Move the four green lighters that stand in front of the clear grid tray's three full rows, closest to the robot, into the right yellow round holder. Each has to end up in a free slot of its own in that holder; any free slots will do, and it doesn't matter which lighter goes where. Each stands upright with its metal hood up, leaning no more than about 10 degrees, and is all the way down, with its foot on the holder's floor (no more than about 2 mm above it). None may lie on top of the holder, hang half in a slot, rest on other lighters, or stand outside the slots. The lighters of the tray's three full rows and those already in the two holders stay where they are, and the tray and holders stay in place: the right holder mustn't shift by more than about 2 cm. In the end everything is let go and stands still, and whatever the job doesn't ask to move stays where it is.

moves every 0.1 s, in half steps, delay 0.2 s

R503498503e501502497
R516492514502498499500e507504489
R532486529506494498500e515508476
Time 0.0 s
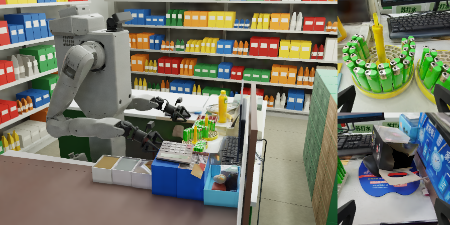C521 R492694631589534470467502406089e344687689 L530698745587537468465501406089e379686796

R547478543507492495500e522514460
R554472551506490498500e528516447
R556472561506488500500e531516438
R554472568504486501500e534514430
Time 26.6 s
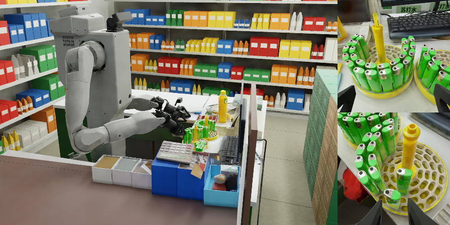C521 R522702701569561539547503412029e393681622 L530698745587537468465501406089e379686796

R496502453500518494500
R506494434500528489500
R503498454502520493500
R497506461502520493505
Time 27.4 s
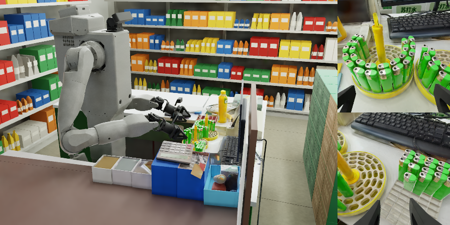C521 R523702678585551513516500401033e380681622 L530698745587537468465501406089e379686796

R506508447501522491500
R499512475499510498500
R509512497
R522508501
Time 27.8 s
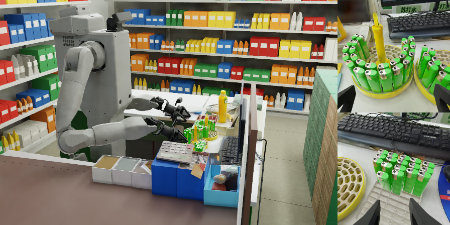C521 R523703670588547504505500400033e378682623 L530698745587537468465501406089e379686796

R527504499
R523500500
R519502500
R516504503
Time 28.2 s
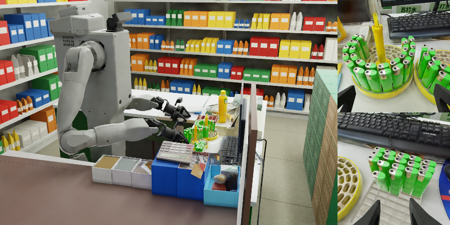C521 R527705670588547503504499400033e379683624 L530698745587537468465501406089e379686796

R516504503
R518502502
R515498499
R509496501
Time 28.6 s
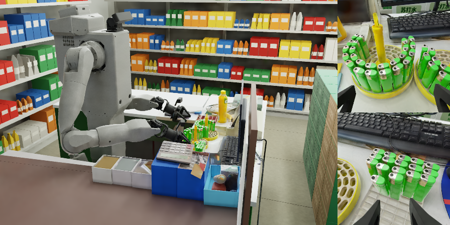C521 R529707670588548503504499400033e381683625 L530698745587537468465501406089e379686796

R504496501
R503496501
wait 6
R511504500501500502500
R521508499500500506500
R523506500500502506500
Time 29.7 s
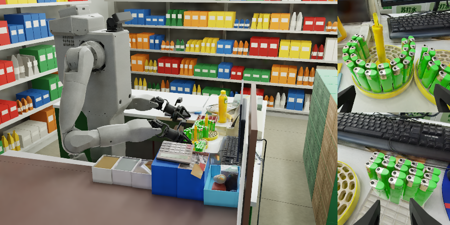C521 R531707670588547504504499400033e383684626 L530698745587537468465501406089e379686796

R520502501
R511502500501500504500
R508508497
R512506498
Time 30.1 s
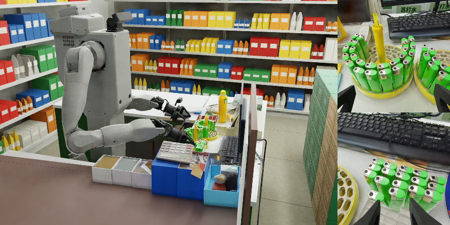C521 R534707671587550503504500400033e387684627 L530698745587537468465501406089e379686796

R515506499
R513504502501500502500
R509502501
R502502499
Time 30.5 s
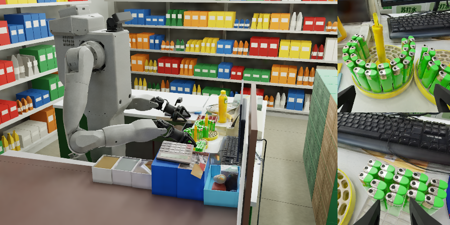C521 R537708670586550503504500400033e389684627 L530698745587537468465501406089e379686796

hold
R498504501
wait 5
R500504500
R500506500
R500504500500500500493
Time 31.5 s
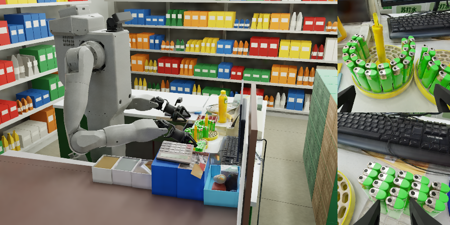C521 R537709670586551503504500400033e390685628 L530698745587537468465501406089e379686796

R500500500500500500493
R500498500500500500495
hold
hold
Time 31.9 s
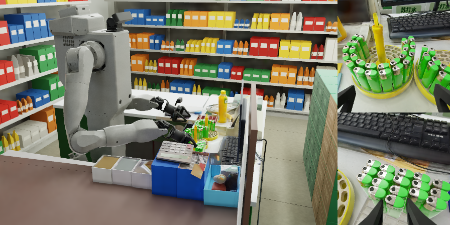C521 R537710670586551503504500400026e390685628 L530698745587537468465501406089e379686796

hold
R500500500500500500485
R500500500500500500485
R500500500500500500493
R500500500500500500493
R500500500500500500493
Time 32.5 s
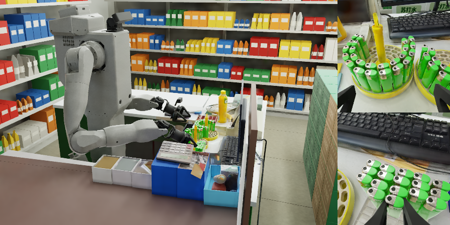C521 R537710670586551503504500400018e390685628 L530698745587537468465501406089e379686796

R499488498
R499476498
R497468499
R499462498
R488462507501492496490
R475464513501484491490
R474476511502474487490
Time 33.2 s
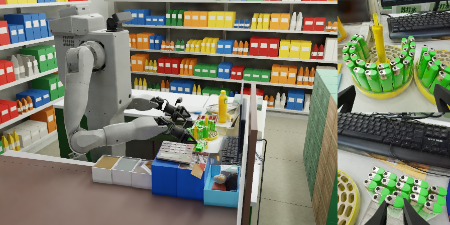C521 R536703672586551505506501400018e389683626 L530698745587537468465501406089e379686796

R482488509501470485490
R486496509499470485490
R494494506499470485504
R497494510501470485500
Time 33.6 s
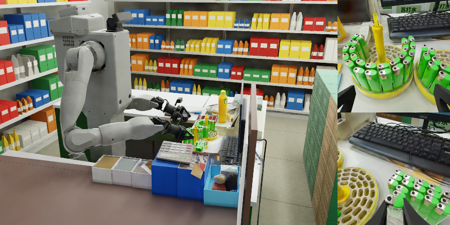C521 R532699677587541526527502404018e386679617 L530698745587537468465501406089e379686796

R497498510501470485490
R496500512501470485490
R497502514501470485504
R498500513500470483500
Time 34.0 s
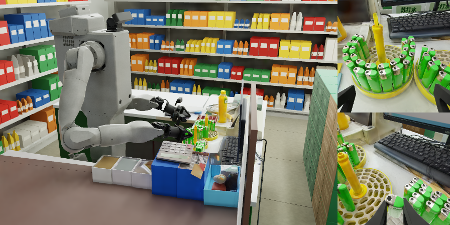C521 R530698682583531547549501413018e387674611 L530698745587537468465501406089e379686796

R497500516500470483490
R497500516503470484490
R498500518503470484504
R500502517501470485500
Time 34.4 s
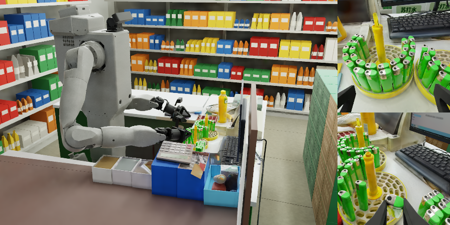C521 R528698687572520566568496427018e390672609 L530698745587537468465501406089e379686796

R500500517501470485490
R501496521503470484490
R502498523503468484504
R500508517501482491500
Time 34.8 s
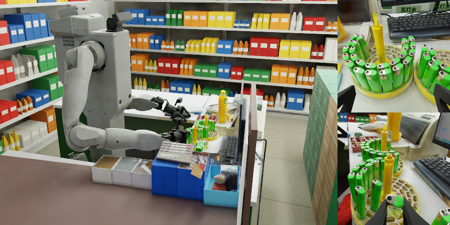C521 R526698691557512581582489444018e395672609 L530698745587537468465501406089e379686796

R501512508499498498490
R494516506498500501490
R491518510497498503504
R492516507
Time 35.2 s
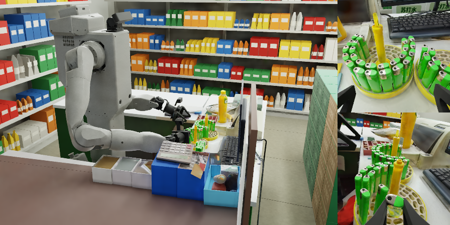C521 R527700693551510586586486451018e399672610 L530698745587537468465501406089e379686796

R493514505498500501490
R491516505496500501490
R493514505499500503504
R498506501
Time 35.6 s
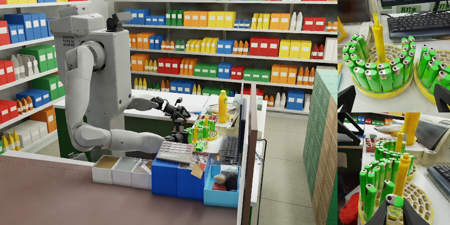C521 R525702694550511586586486452018e399672610 L530698745587537468465501406089e379686796

R500502500500502500490
hold
R500502500498500501504
R500502500
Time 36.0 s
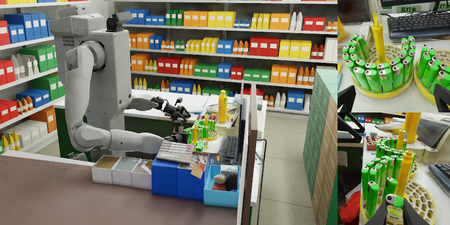C521 R525703694550512586586487451018e398673610 L530698745587537468465501406089e379686796

R502500499500500500490
hold
R500500500500500500504
R496504501498502501500
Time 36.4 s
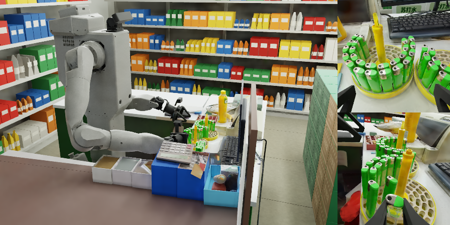C521 R525704694550512585586487451018e398673610 L530698745587537468465501406089e379686796

R492510501498504501490
R490512502498506501490
R487514505501504502504
R489512504501502502500
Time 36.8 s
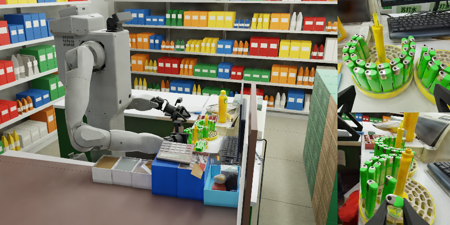C521 R525704695553513584585487449018e397673611 L530698745587537468465501406089e379686796

R490510497498502501490
R489508493
R488506491498500501504
R496504499493500509500
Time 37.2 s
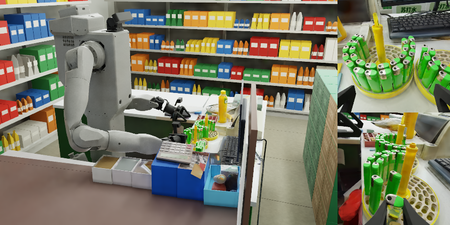C521 R523706695554514583584487448018e395673610 L530698745587537468465501406089e379686796

R504502505486500516490
R507502508485500518490
R510496505489500510504
R509498507489498510490
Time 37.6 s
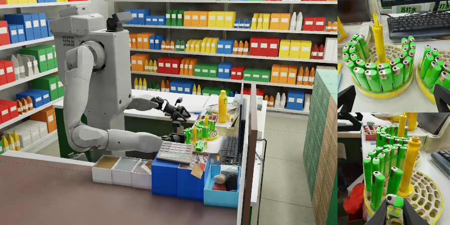C521 R523707695553524582585491448018e396672609 L530698745587537468465501406089e379686796

R510500509488498513493
R512498509486500514494
R512498510486500514493
R508500505492500507490
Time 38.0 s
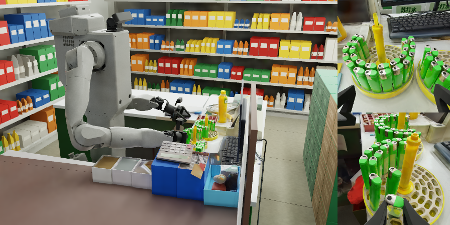C521 R524707696550535579586495449018e400670608 L530698745587537468465501406089e379686796

R509500507492500507490
R510502509491500510504
R512502510488498513500
R513502512488498513490
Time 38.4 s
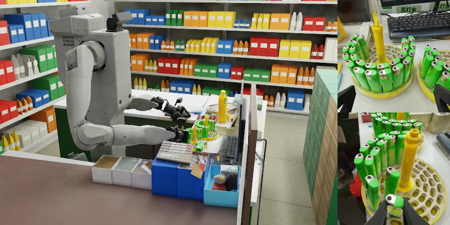C521 R526708697547545576586498449018e404670608 L530698745587537468465501406089e379686796

R510502511493500509490
R505500509497500503504
R499500504
R499502503500500500490
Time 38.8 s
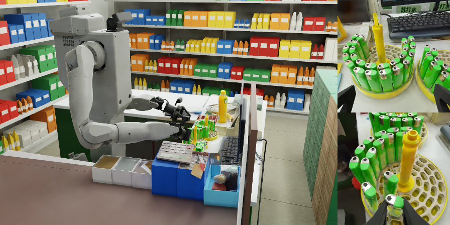C521 R527708699543552574586500449018e408669609 L530698745587537468465501406089e379686796

hold
R500502500500500500504
R499500503500498500514
R499500503500498500512
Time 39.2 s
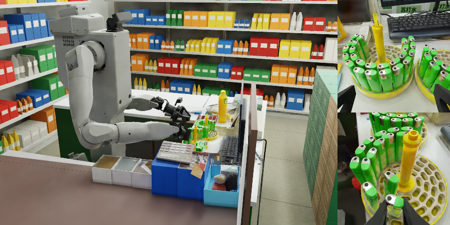C521 R527708699543552574586500449018e408669609 L530698745587537468465501406089e379686796

R500502500500500500508
hold
hold
hold
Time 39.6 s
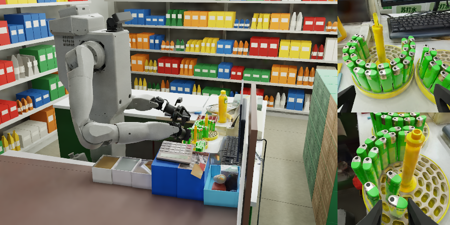C521 R527709699543552574586500449029e407669608 L530698745587537468465501406089e379686796

R496482489500502500500
R491464480500504500500
R492466477500518500500
R497482474500532500500
R487504488501534504500
R480514497502534506500
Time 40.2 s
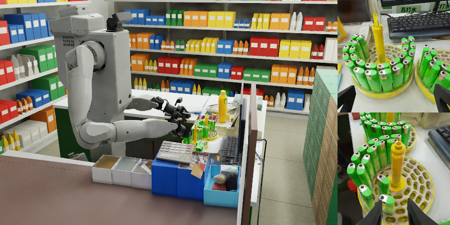C521 R529701693554551567578498438029e403669608 L530698745587537468465501406089e379686796

R485508495501534504500
R492500496503534501500
R492500496503534501500
R491502499503534503500
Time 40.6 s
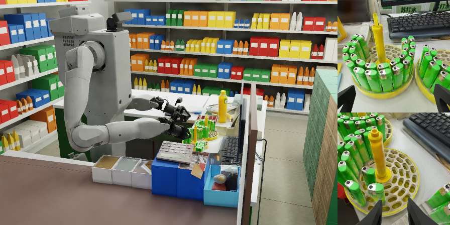C521 R528704690569553550560498420029e395674612 L530698745587537468465501406089e379686796

R489504500503534503500
R491502499503534501500
R493502498504534501500
R493502498505534502500
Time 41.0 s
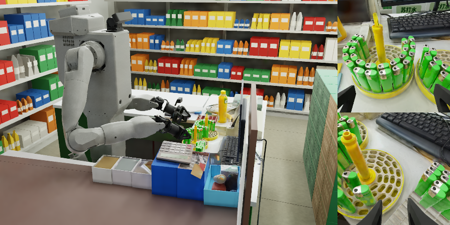C521 R528704686579553529536498407029e388681621 L530698745587537468465501406089e379686796

R493502498503534503500
R494500500503532503500
R496500499504534501500
R497500497504536501500
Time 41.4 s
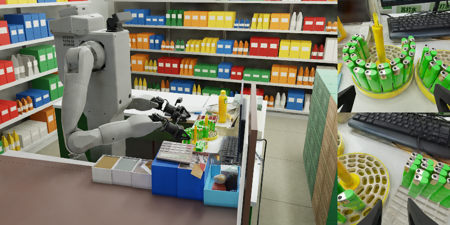C521 R528704683584554508511498401029e384687634 L530698745587537468465501406089e379686796

R496502499504534501500e493524570
R497502499503534501500e497522573
R499500492503534501505
R498502490503536501505
